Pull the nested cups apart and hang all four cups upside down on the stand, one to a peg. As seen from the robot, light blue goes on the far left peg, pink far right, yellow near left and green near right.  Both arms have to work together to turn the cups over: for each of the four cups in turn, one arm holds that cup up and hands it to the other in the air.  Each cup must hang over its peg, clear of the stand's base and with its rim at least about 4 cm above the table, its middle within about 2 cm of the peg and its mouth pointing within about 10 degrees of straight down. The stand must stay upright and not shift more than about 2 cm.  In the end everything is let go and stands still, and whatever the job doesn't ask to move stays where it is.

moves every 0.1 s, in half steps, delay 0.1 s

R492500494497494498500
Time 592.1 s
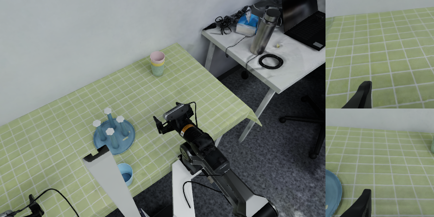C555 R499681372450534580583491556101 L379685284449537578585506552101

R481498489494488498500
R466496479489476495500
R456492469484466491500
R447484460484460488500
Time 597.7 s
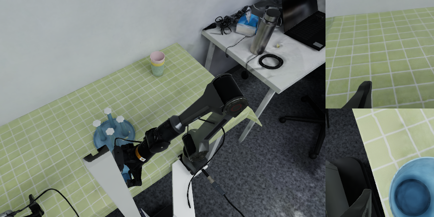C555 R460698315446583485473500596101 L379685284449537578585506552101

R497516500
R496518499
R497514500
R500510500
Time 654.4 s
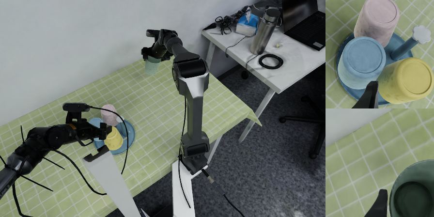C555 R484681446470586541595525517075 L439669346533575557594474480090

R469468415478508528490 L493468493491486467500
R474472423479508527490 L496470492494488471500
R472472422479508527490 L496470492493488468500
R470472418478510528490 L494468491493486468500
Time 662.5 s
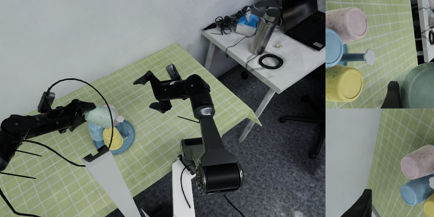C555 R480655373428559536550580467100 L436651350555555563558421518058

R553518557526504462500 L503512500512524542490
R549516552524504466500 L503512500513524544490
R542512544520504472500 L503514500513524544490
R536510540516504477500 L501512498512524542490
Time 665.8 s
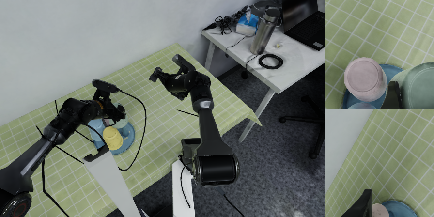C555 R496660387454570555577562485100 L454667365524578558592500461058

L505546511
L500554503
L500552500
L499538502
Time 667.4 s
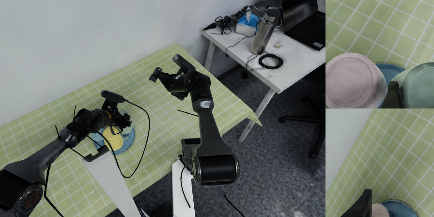C555 R496660387454570555577562485100 L456684367524578557592500461058

L495518497
L495512497
L495508497
L495508497
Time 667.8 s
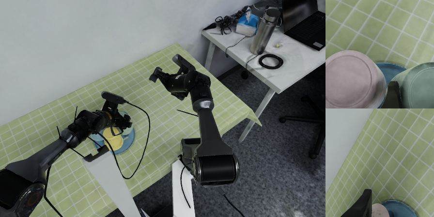C555 R496660387454570555577562485100 L456685367524578557592500461058

L495508497
L496506499
L496504499
hold
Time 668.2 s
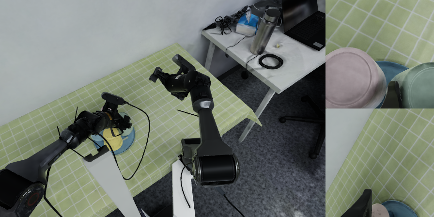C555 R496660387454570555577562485100 L456686367524579557592500461058

hold
hold
hold
hold
L500498500500500500514
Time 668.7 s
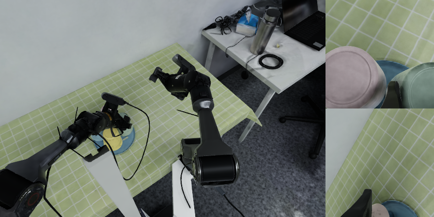C555 R496660387454570555577562485100 L455687366524579557592500461058

L500498500500500500511
L500498500500500500506
hold
hold
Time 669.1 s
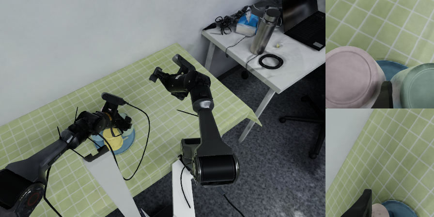C555 R496660387454570555577562485100 L455687366524579557592500461068

hold
L499486494
L495472489
L488446475
L483424461
L477414445500500500523
L472416432499500502523
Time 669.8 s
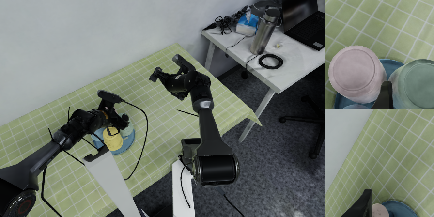C555 R496660387454570555577562485100 L454678363524578558592501461073

L468424424497500500512
L469430419
L475444431
L480456442
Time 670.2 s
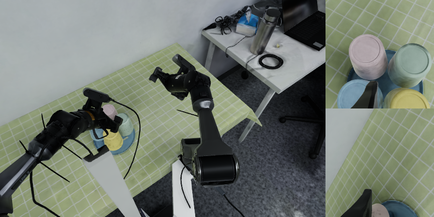C555 R496660387454570555577562485100 L448663353524577559593501462090

L490480461
L499496477
L504504488
L504506491
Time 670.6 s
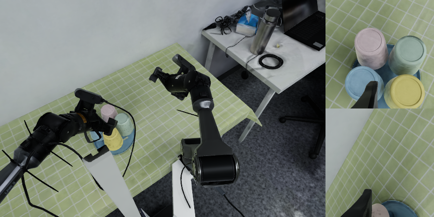C555 R496660387454570555577562485100 L446658348523577559593501462090

L504504491
L504504491
L505504493
L503502495
L502500497
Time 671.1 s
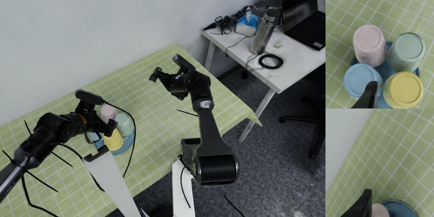C555 R496660387454570555577562485100 L446659347523578558592501462090

hold
hold
hold
hold
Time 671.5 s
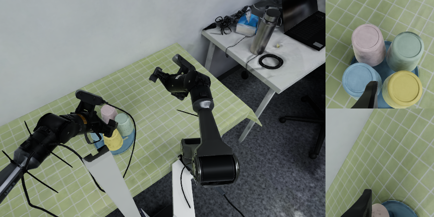C555 R496660387454570555577562485100 L446659347524578558592500462090

hold
hold
hold
hold
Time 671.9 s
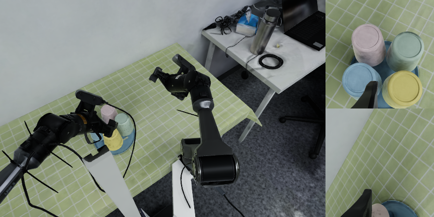C555 R496660387454570555577562485100 L446659347524578558592500462090

hold
hold
hold
hold
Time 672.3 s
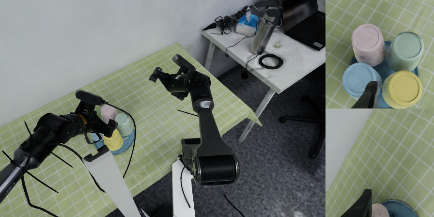C555 R496660387454570555577562485100 L446659347524578558592500462090

hold
hold
hold
hold
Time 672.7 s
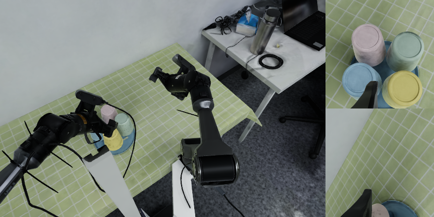C555 R496660387454570555577562485100 L446659347524578558592500462090

done
